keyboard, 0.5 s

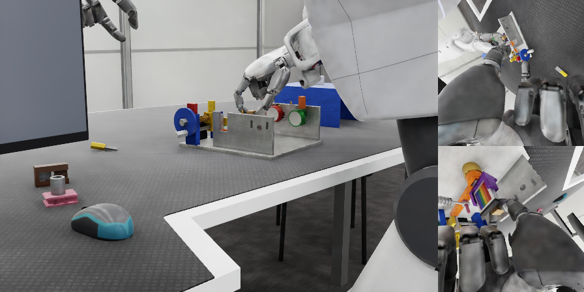R 73 167 1181, -22 94 -27, 80 1 -60, 14, tips -48 -86 193, -47 -107 193, -28 -79 94, -8 -80 88, 11 -86 81. L -170 -13 1006, 66 75 7, -64 50 59, 31, tips -50 79 191, -49 120 192, -26 85 90, -5 87 85, 13 92 75. Camera 251, 0 20 98, 100 0 0

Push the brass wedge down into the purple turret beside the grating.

R> a1 r7 j1 x14 L> z3
